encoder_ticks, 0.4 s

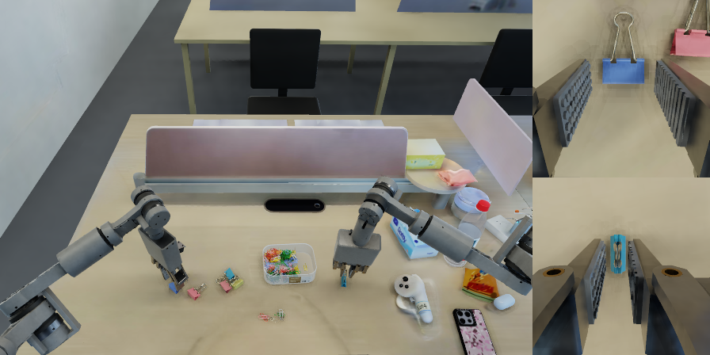R joints -39 70 54 -89 44 97 65, 530 -227 56, 26 -4 -97, -18 -98 -1, 15. L joints 30 85 -57 -72 -49 102 -12, 518 241 40, 5 -5 -100, -67 -74 0, 42. Camera -91 15 918, 76 -2 -65, -2 -100 1
1600,2847,2657,1033,2548,3152,2788,15,2387,3017,1404,1223,1494,3214,1910,42

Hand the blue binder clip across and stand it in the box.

1610,2839,2663,1006,2562,3181,2802,17,2402,3025,1416,1243,1506,3185,1921,43
